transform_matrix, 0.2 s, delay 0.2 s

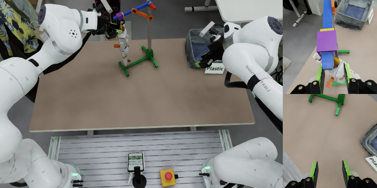R 414 -286 304, 27 42 -87, 76 -65 -8, 50. L 575 85 349, 39 -68 -62, -87 -50 0, 40. Camera -140 -8 1093, 45 -1 -89, -4 -100 -1
right matrix: 0.593 0.758 0.272 0.414 0.636 -0.647 0.421 -0.286 0.495 -0.077 -0.866 0.304; gripper: 0.050
left matrix: 0.306 -0.868 0.392 0.575 -0.539 -0.497 -0.681 0.085 0.785 -0.003 -0.619 0.349; gripper: 0.040

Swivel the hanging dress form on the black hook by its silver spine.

right matrix: 0.593 0.759 0.270 0.414 0.636 -0.647 0.421 -0.286 0.494 -0.078 -0.866 0.304
left matrix: 0.305 -0.868 0.391 0.586 -0.537 -0.496 -0.683 0.068 0.787 -0.002 -0.617 0.337
